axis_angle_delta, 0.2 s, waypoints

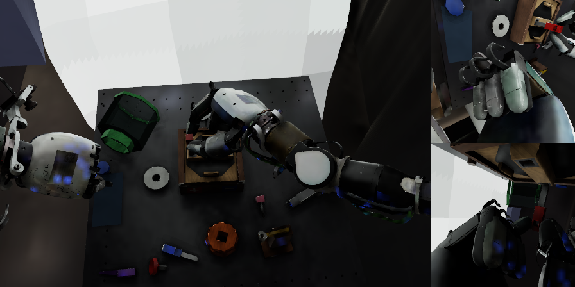R 508 46 113, 0 99 -16, -100 -1 -3, 11, tips 41 88 63, 42 50 69, 23 74 2, 36 73 -13, 47 71 -29. L 465 258 107, 1 15 -99, -6 -99 -15, 51, tips 34 -110 79, 31 -32 82, 25 -73 17, 41 -70 5, 56 -67 -8. Camera 160 47 690, 50 -6 -86, -13 -99 0

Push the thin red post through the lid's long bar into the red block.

right position: 0.1 -0.1 -0.3; rotation: 0.56 -0.32 -0.77 0.3; gripper: 0.0; thumb: 0.0 0.1 0.0; index: 0.0 0.0 0.0
left position: 0.0 0.0 0.0; rotation: 0.63 -0.51 0.59 0.1; gripper: 4.9; thumb: 0.0 0.0 0.0; index: 0.0 0.1 0.0
